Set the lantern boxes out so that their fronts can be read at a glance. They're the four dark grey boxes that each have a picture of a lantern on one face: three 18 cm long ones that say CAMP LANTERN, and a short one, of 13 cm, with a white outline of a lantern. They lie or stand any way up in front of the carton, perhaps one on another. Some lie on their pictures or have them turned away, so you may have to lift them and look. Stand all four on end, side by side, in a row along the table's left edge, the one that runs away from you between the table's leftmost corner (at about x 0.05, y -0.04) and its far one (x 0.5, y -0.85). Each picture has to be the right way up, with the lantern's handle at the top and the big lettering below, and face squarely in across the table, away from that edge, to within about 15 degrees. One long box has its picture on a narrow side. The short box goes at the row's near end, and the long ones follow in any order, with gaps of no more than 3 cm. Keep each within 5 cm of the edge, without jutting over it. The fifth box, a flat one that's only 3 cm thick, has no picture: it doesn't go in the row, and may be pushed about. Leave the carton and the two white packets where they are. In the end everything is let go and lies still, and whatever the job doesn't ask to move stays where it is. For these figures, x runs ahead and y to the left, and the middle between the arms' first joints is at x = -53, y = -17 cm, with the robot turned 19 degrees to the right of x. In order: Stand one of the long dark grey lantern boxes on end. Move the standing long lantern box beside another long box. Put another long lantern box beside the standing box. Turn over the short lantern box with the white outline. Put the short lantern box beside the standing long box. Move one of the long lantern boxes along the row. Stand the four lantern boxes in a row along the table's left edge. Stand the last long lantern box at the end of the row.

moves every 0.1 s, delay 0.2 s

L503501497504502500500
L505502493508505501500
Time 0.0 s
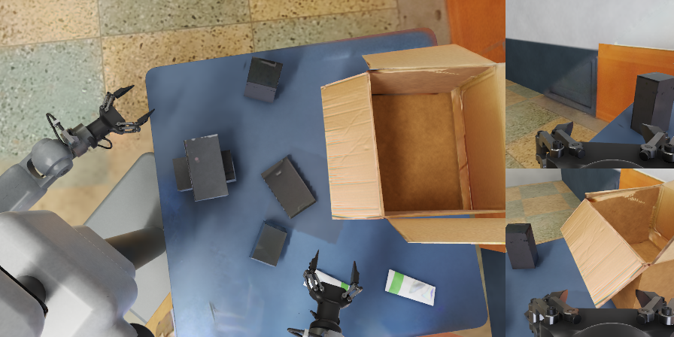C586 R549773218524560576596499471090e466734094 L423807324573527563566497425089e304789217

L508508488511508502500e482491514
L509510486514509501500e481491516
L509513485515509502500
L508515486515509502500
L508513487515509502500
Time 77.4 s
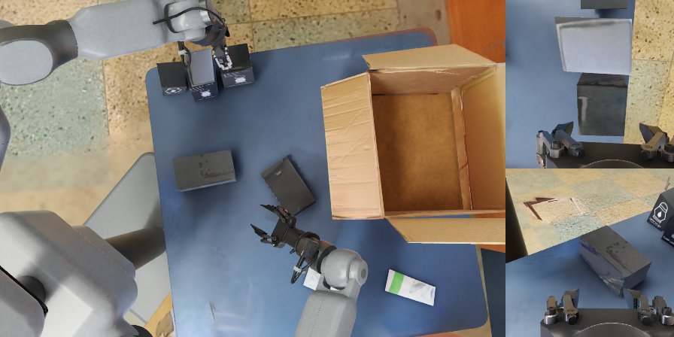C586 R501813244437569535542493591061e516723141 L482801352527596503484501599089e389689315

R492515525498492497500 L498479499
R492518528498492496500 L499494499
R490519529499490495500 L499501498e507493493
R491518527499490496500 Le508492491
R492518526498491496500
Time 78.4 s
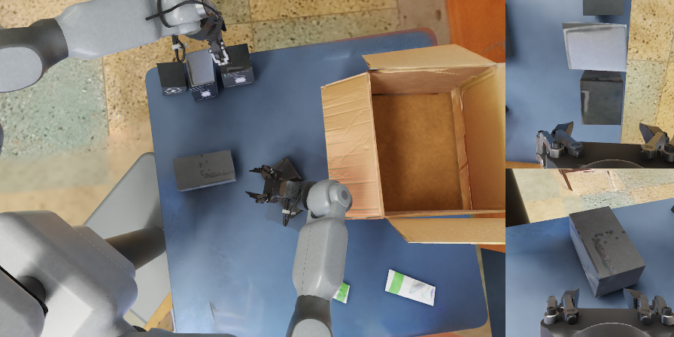C586 R494829268440579512513495599061e523725178 L480792353527596503484501599089e389681311

R494514515498492496500 Le506495494
R494513514498492496500
R495513512499491496500
R496512511499492497500
R497507507499495498500
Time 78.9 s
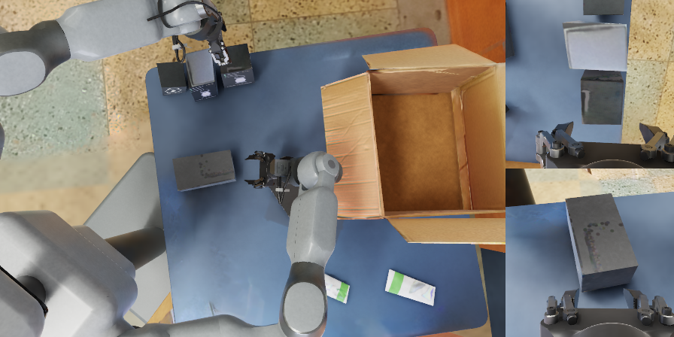C586 R493835276446584503498496600061e521726194 L480792353527596503484501599089e390680310

R498507505499496498500e495497518
R498507504499495498500e495497519
R499505505499495498500
R499504506499495498500
R500505505499495497500
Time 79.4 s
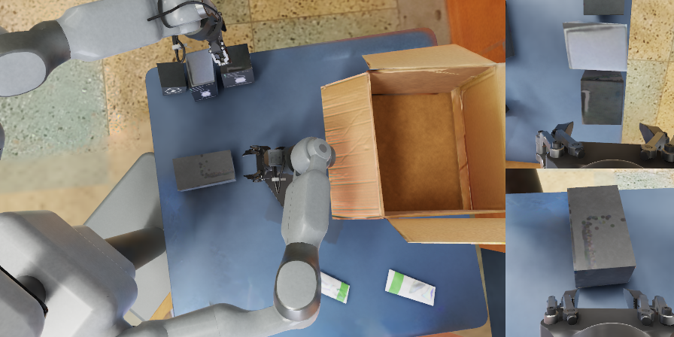C586 R491838280449586497490498599061e519727203 L480792352527596503484501599089e390679310

R498505503499496498500
R498505502499496498500
R499506502499496498500
R498504501500497499500
R499502500
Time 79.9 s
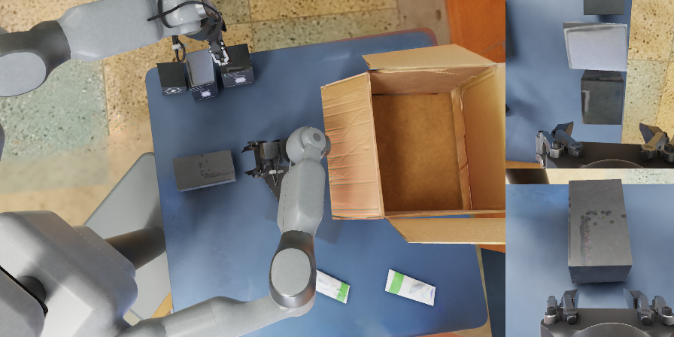C586 R491840282453588492483500599061e517727208 L480792352527596503484501599089e391679309

hold
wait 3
R497507498
R494513498
R488518496
R484519495
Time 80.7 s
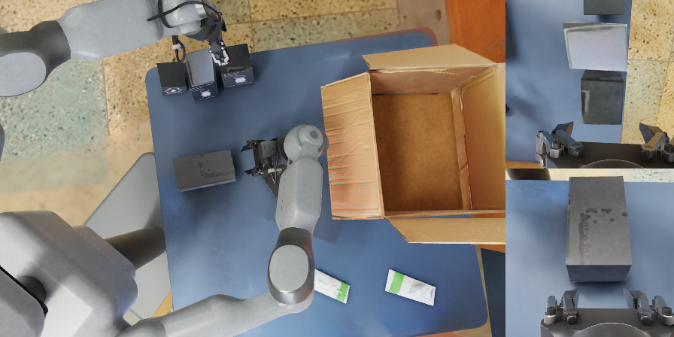C586 R490843282453588492482499598061e516728209 L480792352527596503484501599089e391679309

R481516495499499500500
R479513495
R476508496
R474504495499499500500
R472501494
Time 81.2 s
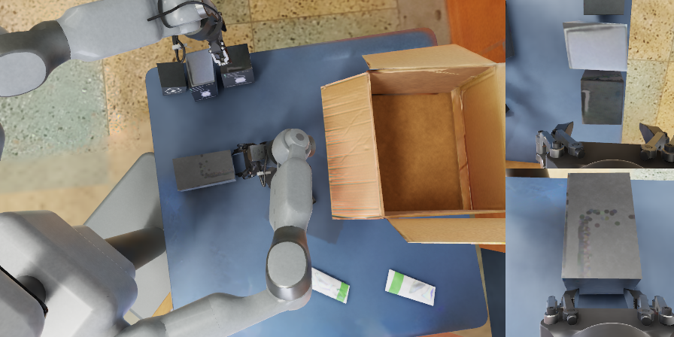C586 R482850280453588492482500598061e516731210 L480792352527596503484501599089e391679309

R472500495500498500500
R472499495
R473498495499498500500
R473498495
R472499496500498500500
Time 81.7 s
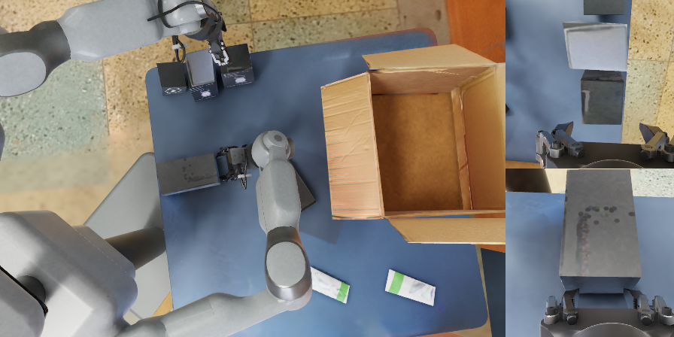C586 R469851277453588490479501598061e516730210 L480792352527596503484501599089e391679309

R472499495
R472499495500498500500
R474499495
R476499496500498500500
R484498497
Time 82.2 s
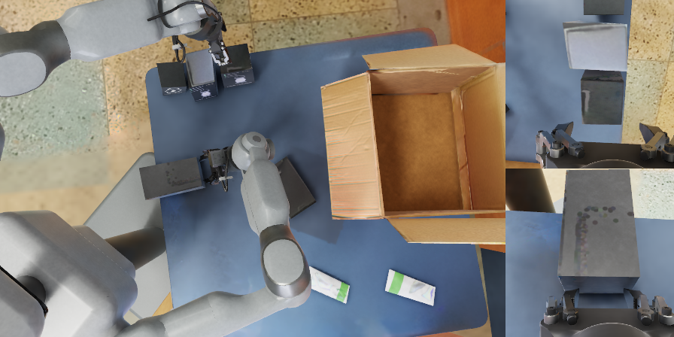C586 R456851275454588489477500597061e515730212 L480792352527596503484501599089e391679309

R490498499
R499493501
R504487502
R509477504
R512470506
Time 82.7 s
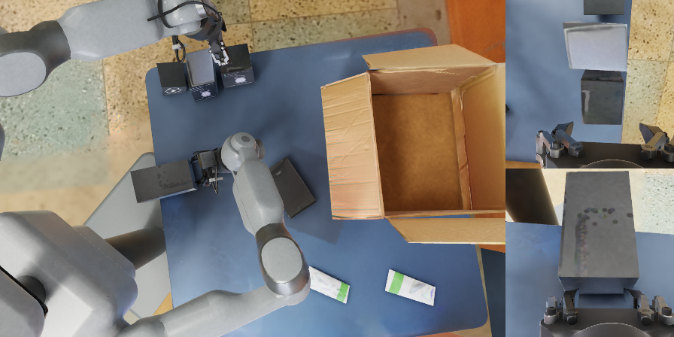C586 R452849274454588487475501597061e515728212 L480792352527596503484501599089e391679309

R511460506
R508453505
R505469505
R503488505
hold
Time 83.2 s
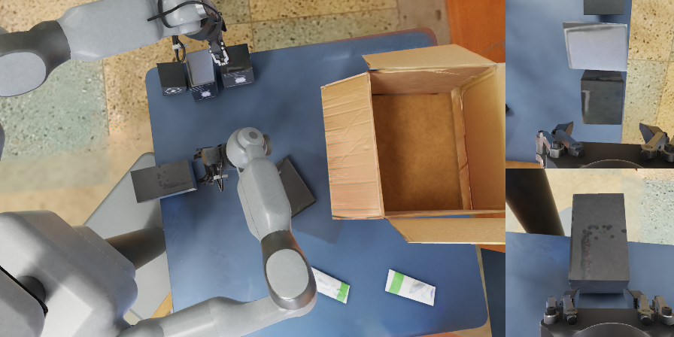C586 R456832276454588488475500597061e517721209 L480792352527596503484501599089e391679309

hold
hold
hold
hold
R505492497 L495505487496500499500
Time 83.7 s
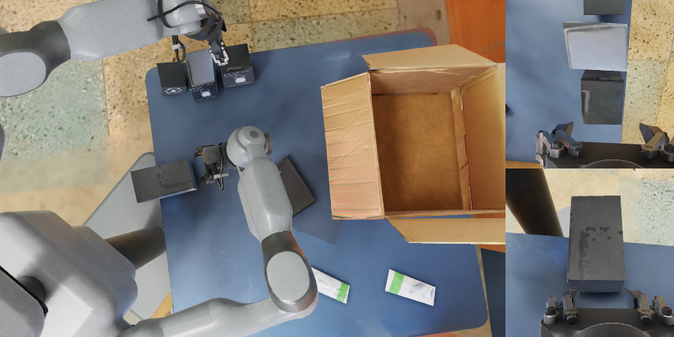C586 R457832276454588488476501597061e517719207 L480792352527596503484501599089e389679310

R509484494 L489509475492501498500
R512482494 L483511468490501498500
R511483495 L482510466490500498500
R510483494 L483509465490500498500
R507488497 L488506476493501499500
R507489497 L487505477493501499500
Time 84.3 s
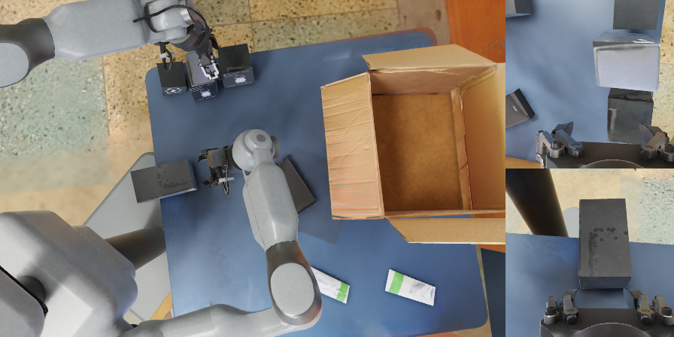C586 R461824272454588487476501597061e519715202 L473797338531594488484517597089e383678312

R507488495 L484504473492500498500e487494501
R509485494 L480506467490500498500e484494501
R506489497e500487496 L485505477494501499500
R506490497e499487497 L484506479494500499500
R508490494 L482506474492500498500
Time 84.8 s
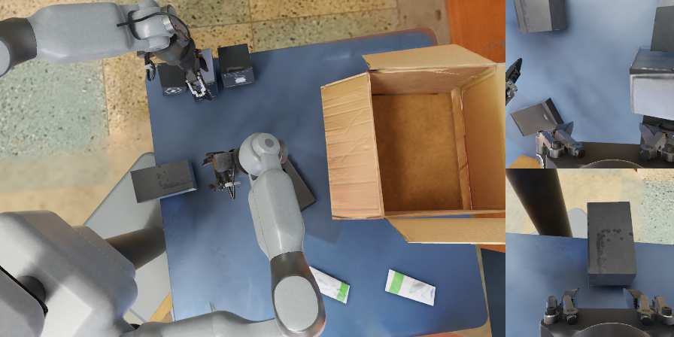C586 R465819270454588488476501597061e520712198 L466799326533591476486530594089e376676314

R509488494 L477508469490500498500
R506492496 L484506478493500499500e493497500
R506493496 L484507480494500499500e494497499
R506492495e499488497 L480509477493499498500
R509490495e498486496 L474512472490499498500
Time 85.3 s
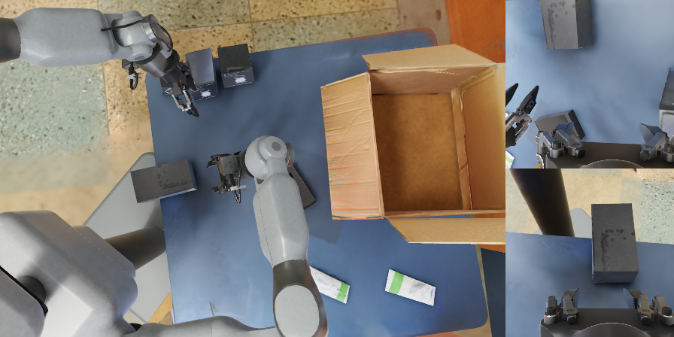C586 R468814268454588488476501597061e520708195 L459801314537586465487542590089e369677316

R507493497 L483508480493500499500
R505494496 L483509482494500499500
R505493495 L479511479492499498500
R507492495e498489496 L471516474490499498500
R505495497e497488500 L482510483494500499500
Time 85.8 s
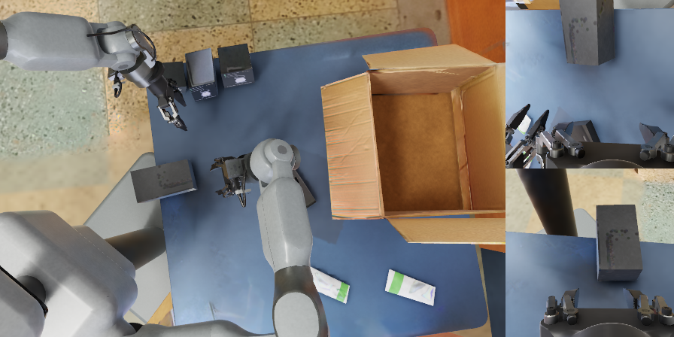C586 R471811265454588488476501597061e520704192 L449806304541579454488554583089e362679319

R506496497 L482508484494499499500
R505494496 L478508481492499498500
R505493496 L471513478491498499500
R506494496 L472512478491498498500
R506494496e497489499 L471511478490498497500
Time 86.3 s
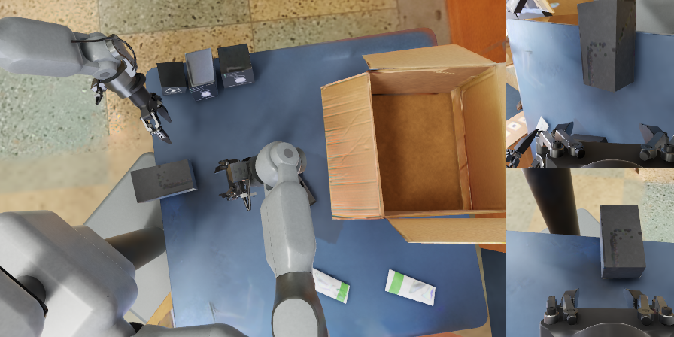C586 R474808264454588488476501597061e519700190 L438810295544571445488565575089e352685322

R505495496e496487501 L473510481491498498500
R506496497 L472509482492498498500
R504496497 L471508481491498497500e471520503
R503497497 L474508484492498498500e475519502
R503497497e497491502 L475507485492497498500
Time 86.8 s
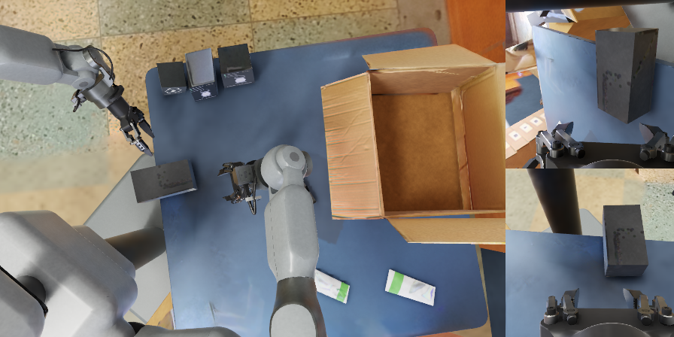C586 R477806262454588488476501597061e518696189 L424815285550559437490577563089e342693324

R503498497e496489503 L472506483491497497500
R504498498 L476507486492498499500
L477506487492497498500
L473506486491496496500
L469514486489494497500
